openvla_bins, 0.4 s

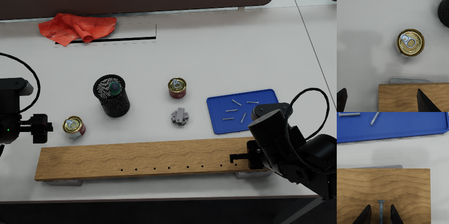R 218 92 656, 5 3 100, 100 -6 -5, 20. L -315 40 646, 7 6 100, 100 -2 -7, 66. Camera 691, -7 -53 -85

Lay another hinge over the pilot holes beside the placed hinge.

127 118 113 128 128 128 58 128 128 128 128 128 128 193
